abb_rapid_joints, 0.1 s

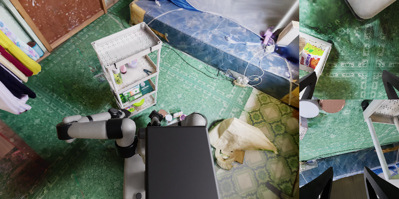R joints -29 20 -103 -87 -106 59 -80, 353 -28 248, 70 -26 -66, 51 83 22, 43. L joints -57 82 -94 -129 -33 14 -51, 245 241 358, 1 3 -100, -83 55 1, 89. Camera -161 43 1494, 46 0 -89, 0 -100 0
T_ROB_R: MoveAbsJ [-28.7,19.9,-102.7,-86.5,-105.7,58.7,-80.3], vmax, fine, tool0;
T_ROB_R: g_MoveTo 43.1;
T_ROB_L: MoveAbsJ [-57.5,81.5,-94.4,-128.5,-32.8,14.1,-50.6], vmax, fine, tool0;
T_ROB_L: g_MoveTo 89.3;

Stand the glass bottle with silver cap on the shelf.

T_ROB_R: MoveAbsJ [-23.4,16.8,-100.1,-80.1,-105.2,60.6,-82.6], vmax, fine, tool0;
T_ROB_R: g_MoveTo 42.3;
